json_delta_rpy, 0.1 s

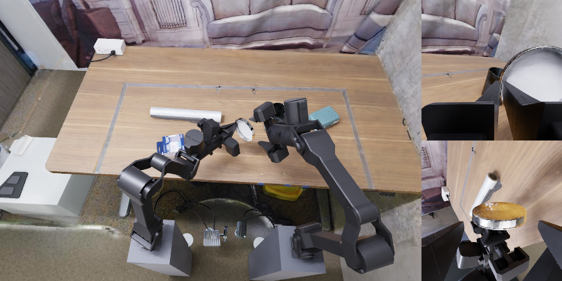R 318 -86 210, 53 53 -66, -53 -40 -75, 86. L 371 -17 157, 68 -73 -1, -70 -65 29, 2. Camera -134 34 903, 51 3 -86, 5 -100 -1

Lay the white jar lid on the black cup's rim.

{"right": {"position": {"x": 1.0, "y": 1.6, "z": -1.9}}, "left": {"grip": 0.00}}
